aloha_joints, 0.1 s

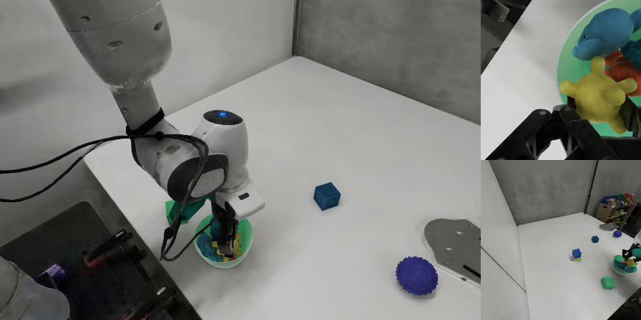R joints 0 28 -11 -146 -6 167 49, 397 -96 94, -11 -9 -99, 78 61 -14, 46. Camera 174 -404 728, 48 55 -68, 73 -68 -4
[0.003, 0.489, -0.184, -2.550, -0.101, 2.919, 0.861, 0.53]

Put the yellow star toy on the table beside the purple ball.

[0.019, 0.481, -0.196, -2.558, -0.107, 2.915, 0.872, 0.06]
